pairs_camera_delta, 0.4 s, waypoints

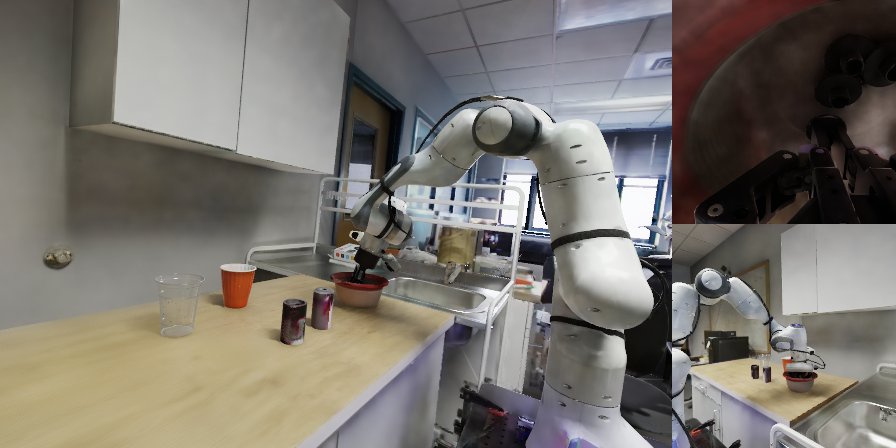R 38 233 1049, -44 90 9, -6 7 -100, 12. Camera 464, 9 -99 -6

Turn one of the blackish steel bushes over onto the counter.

position x=+58 y=-83 z=-21 rotation rx=+9.1 ry=-4.3 rz=-8.5 grip=-12
